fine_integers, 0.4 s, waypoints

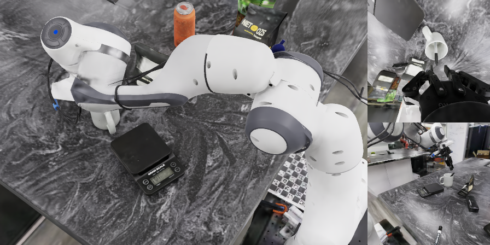R 686 -38 157, 13 -41 -90, 94 34 -2, 40. Camera 60 600 1186, 28 -50 -82, -87 -50 0
68600,-3765,15747,15912,22636,-3737,3957

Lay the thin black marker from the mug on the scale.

68972,-5139,11434,15208,23010,-3371,3959
